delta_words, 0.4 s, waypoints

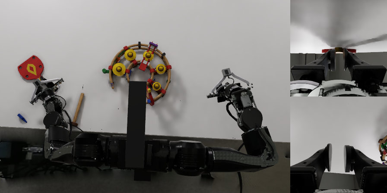R 309 1412 255, -8 89 46, -98 0 -19, 23. L -457 1546 306, -53 50 69, -80 0 -61, 16. Camera 1560, 0 99 15, 100 0 0

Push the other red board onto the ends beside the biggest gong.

R tipaway 0 open 1 L right 6 up 59 near 13 tipaway 0 close 16
